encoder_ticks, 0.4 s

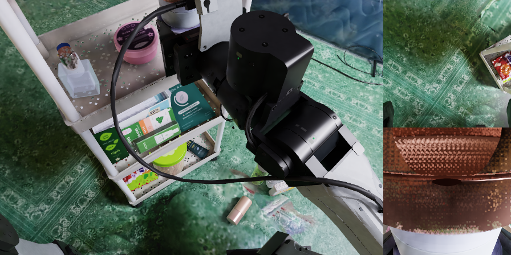R joints 39 65 84 -23 15 0, 305 -40 665, 91 41 -6, 41 -91 1, 76. L joints 41 90 110 -89 18 36, 269 395 489, 46 -1 -89, 2 -100 2, 98. Camera -35 -34 945, 49 -2 -87, -4 -100 0
2489,2788,3009,1788,2216,2049,76,2514,3073,3297,1035,2252,2462,98

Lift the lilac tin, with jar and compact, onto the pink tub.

2510,2911,3115,1853,2125,2043,66,2514,3073,3297,1035,2252,2462,98
